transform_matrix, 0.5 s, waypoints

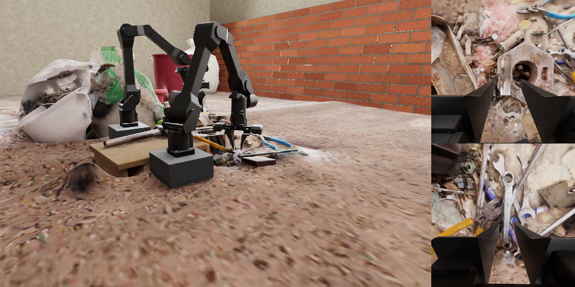R 308 -123 171, -3 -2 -100, 65 -76 -1, 26. L 328 190 281, 33 -12 -94, -28 -96 2, 46. Camera -360 -952 480, 54 80 -27, 83 -56 0
right matrix: 0.761 0.648 -0.030 0.308 0.648 -0.761 -0.018 -0.123 -0.034 -0.005 -0.999 0.171; gripper: 0.026
left matrix: 0.903 -0.280 0.326 0.328 -0.254 -0.960 -0.119 0.190 0.346 0.025 -0.938 0.281; gripper: 0.046

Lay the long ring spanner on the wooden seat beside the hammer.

right matrix: 0.762 0.647 -0.030 0.308 0.647 -0.762 -0.018 -0.123 -0.034 -0.006 -0.999 0.160; gripper: 0.027
left matrix: 0.902 -0.280 0.328 0.328 -0.254 -0.960 -0.119 0.190 0.348 0.024 -0.937 0.281
